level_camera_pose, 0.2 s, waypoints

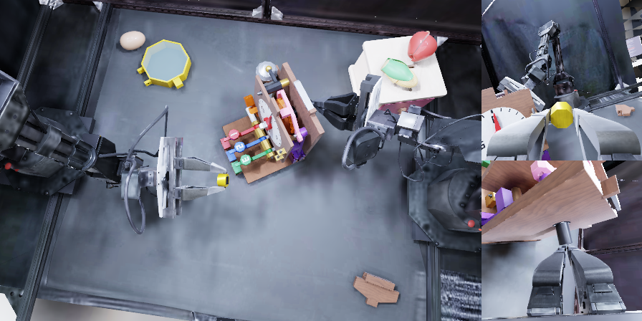R 147 577 252, -82 38 42, -8 -81 58, 0. L -46 551 95, 96 -25 -13, -5 31 -95, 22. Camera 718, -1 97 23, 100 1 0
R537644313418538542492419558000 L489638274596475487495531405022

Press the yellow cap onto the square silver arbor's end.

L492640279598479502507523403010
